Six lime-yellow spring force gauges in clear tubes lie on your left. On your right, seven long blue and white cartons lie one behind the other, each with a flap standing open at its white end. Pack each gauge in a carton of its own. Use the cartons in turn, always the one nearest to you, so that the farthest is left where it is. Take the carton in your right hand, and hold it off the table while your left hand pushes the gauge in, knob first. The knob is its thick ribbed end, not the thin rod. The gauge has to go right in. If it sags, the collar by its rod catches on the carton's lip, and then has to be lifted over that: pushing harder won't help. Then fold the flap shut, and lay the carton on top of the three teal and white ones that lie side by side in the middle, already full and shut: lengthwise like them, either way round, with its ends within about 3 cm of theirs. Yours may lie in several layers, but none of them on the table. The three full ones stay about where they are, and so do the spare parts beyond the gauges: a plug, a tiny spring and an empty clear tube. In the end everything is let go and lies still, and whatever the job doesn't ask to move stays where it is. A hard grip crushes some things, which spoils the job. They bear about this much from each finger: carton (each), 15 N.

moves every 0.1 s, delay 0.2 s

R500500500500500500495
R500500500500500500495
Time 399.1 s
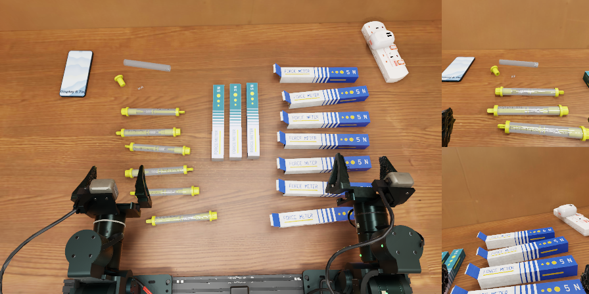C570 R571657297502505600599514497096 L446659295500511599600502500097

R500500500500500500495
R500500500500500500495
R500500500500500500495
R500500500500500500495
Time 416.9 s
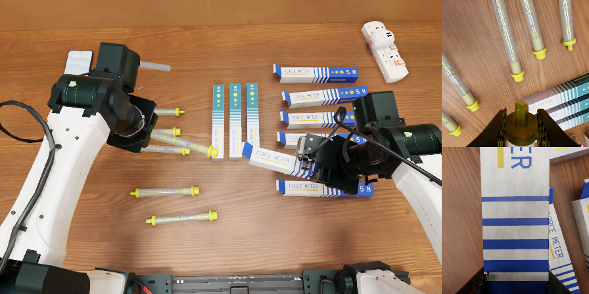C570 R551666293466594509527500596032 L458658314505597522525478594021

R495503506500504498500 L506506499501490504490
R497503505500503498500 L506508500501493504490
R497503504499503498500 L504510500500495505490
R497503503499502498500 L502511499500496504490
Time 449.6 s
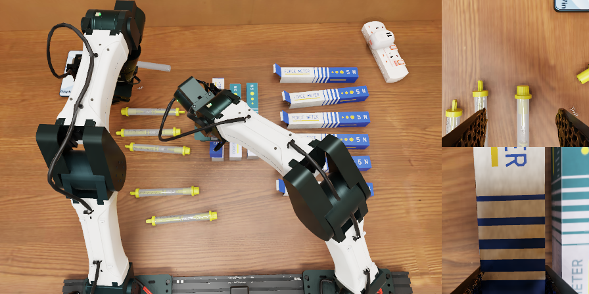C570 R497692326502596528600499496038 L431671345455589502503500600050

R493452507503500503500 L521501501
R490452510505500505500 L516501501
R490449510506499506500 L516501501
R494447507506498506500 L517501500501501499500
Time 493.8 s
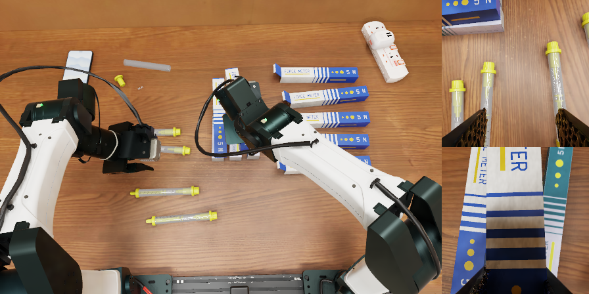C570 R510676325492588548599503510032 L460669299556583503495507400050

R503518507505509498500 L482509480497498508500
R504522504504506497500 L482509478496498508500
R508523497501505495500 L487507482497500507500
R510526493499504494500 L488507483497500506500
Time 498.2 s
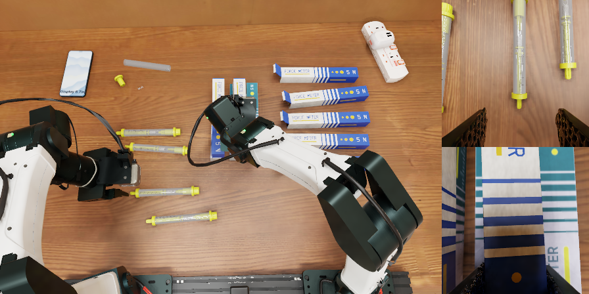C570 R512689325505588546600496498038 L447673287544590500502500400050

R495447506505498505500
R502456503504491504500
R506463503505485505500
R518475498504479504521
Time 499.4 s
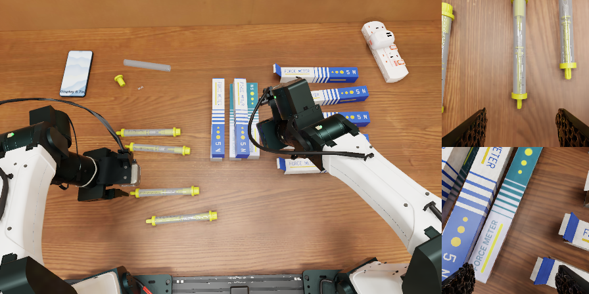C570 R534674321480587544590499544059 L447673287544590500502500400050

R528496482502467503500
R528494483503467503500
R528494483504467503500
R527492484505467504500
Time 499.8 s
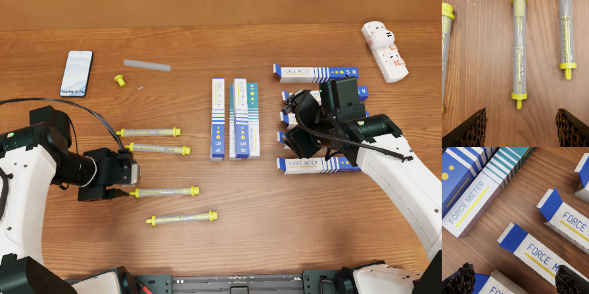C570 R547675317470589533575501566059 L447673287544590500502500400050

R527490488506467504500
R527488493508467505500
R528489497509467505500
R530491496508467504500
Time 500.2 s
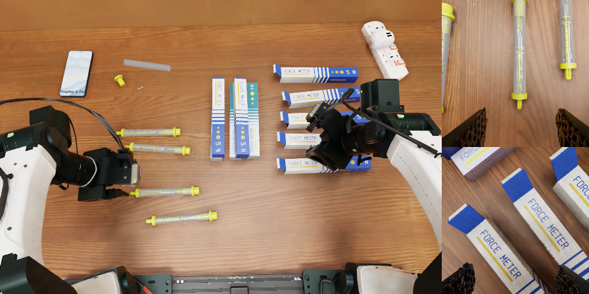C570 R559675310461590520554505584059 L448673287544590500502500400050

R531492496509467504500 L500501500
R531495498510468504500 L500508500
R530498499510469504500 L500515500
R522506501509473503500 L500524499
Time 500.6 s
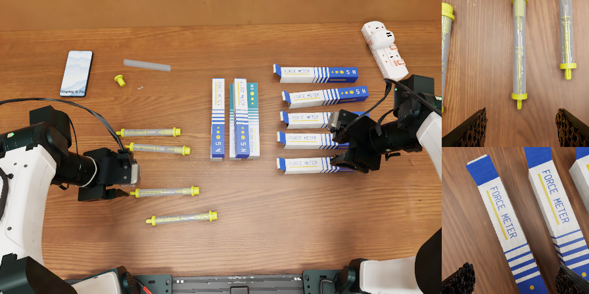C570 R571674306455589506527507596059 L447673287544590501502500400050

R516511503509478502500 L500527498
R511513501506483502500 L501526497497500499500
R509513501504490501500 L501523497496501499500
R507512503503495501500 L500520498497501499500
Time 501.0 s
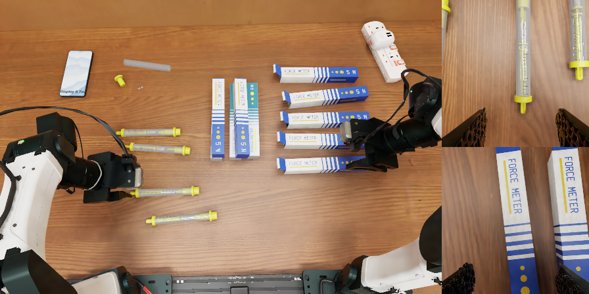C570 R576678306452588499503503600059 L447681287543590503502502400050

R505511503503498501500 L500517498
R504511501 L501515498
R503512498 L501513498
R502512496 L500511498
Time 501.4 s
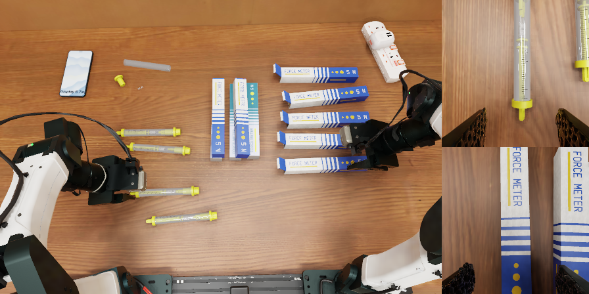C570 R577680308453588500497498600059 L447685287543590502502501400050

R502513495498502502500 L500511498
R502513495498502502500 L500512498
R502512495498502502500 L501512498
R502509495498502502500 L501509498
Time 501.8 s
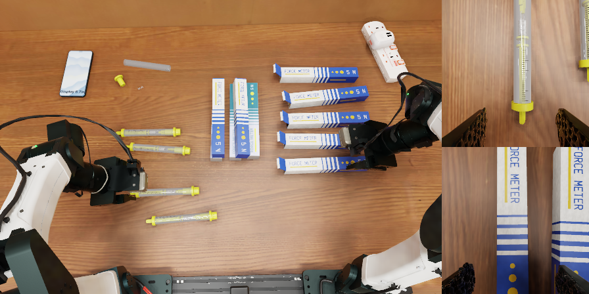C570 R577683308453588500496498600059 L447688287543590502502501400050

R502507496498502502500 L500506498
R502506496498502502500 L500505498
R502505496498502502500 L500505498
R502505496499502502500 L500504499
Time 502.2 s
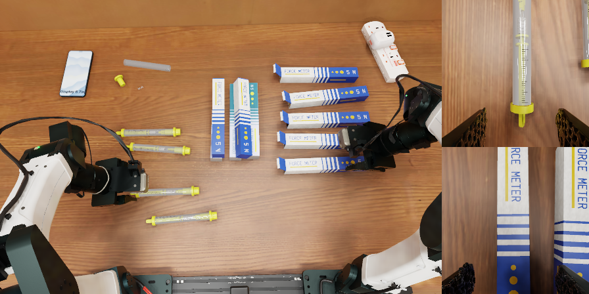C570 R577684307452588499496499600059 L448689287544590501502501400050

R502505496499502502500
R501504497
R499502499
hold
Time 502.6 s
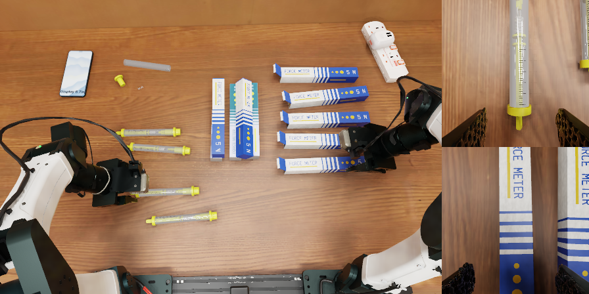C570 R578685307452588499497500600059 L448690287544590500501499400050

hold
hold
hold
hold
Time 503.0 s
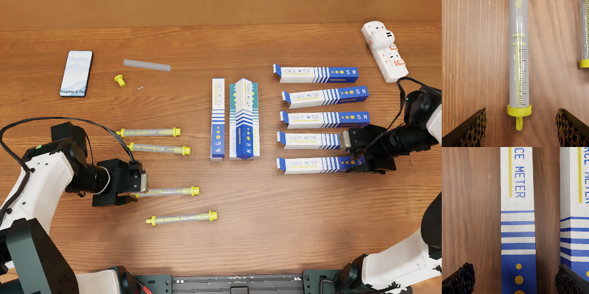C570 R578685306451587499498500600059 L448690287544590500501499400050

hold
hold
R500494500
R500488500
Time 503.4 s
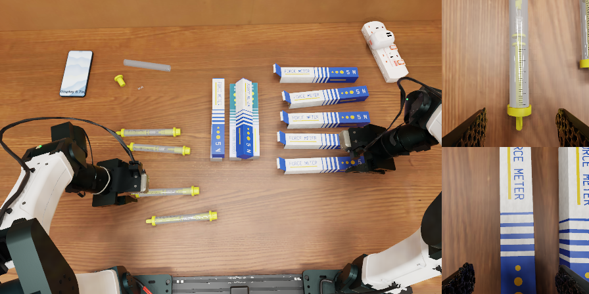C570 R578685307451587499498499600059 L448690287544590500501499400050

R499477501499503499500
R498467505500505498500
R494468514500513496495
R489472519500519494495
R480479521497524494495
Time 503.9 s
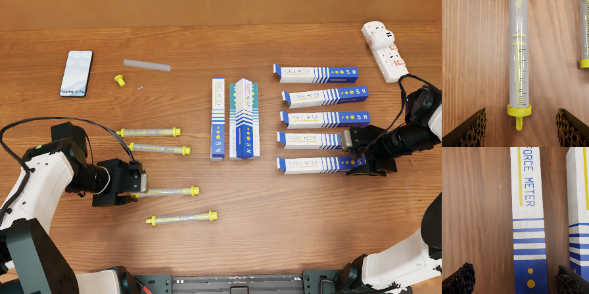C570 R576681305450587497504506600056 L448690287544590500501499400050

R474483523495526494495
R471485521492528495495
R470486520491529496495
R471486520491530497495
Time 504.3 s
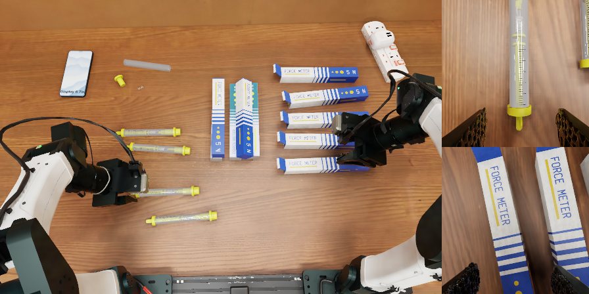C570 R569679310454589501523511597051 L448690287544590500501499400050

R472485521492530497500
R473485523492530497500
R473484524492530497500
R472485525493530498500
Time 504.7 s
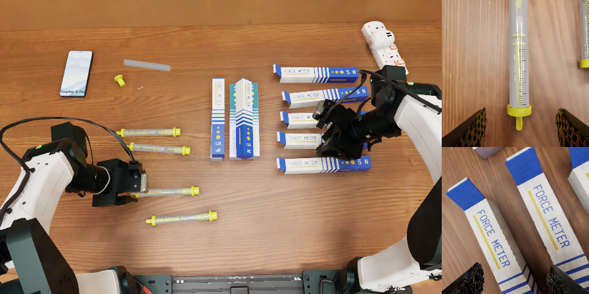C570 R559679313455589502547522585046 L448690287544590500501499400050

R472488525492530499500
R471491524491530500500
R471492524491529501500
R470492524491529502500
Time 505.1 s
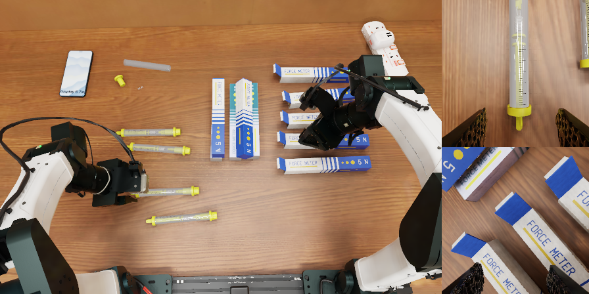C570 R550677319456590506568528568046 L448690287544590500501499400050

R470491524491529503500
R469491525492529503500
R469490524492528504500
R468490524493528505500
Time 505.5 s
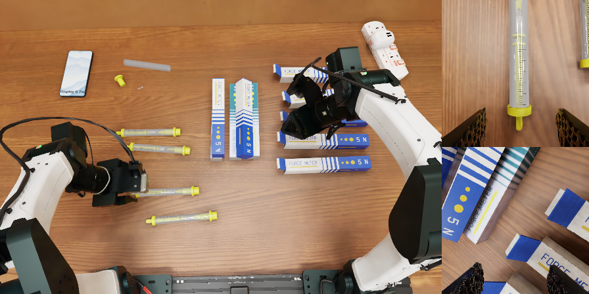C570 R540677324455589508581537545046 L448690287544590500501499400050

R468490524493528505500
R470491522494528506500
R473492521494527506500
R482492515496521504500
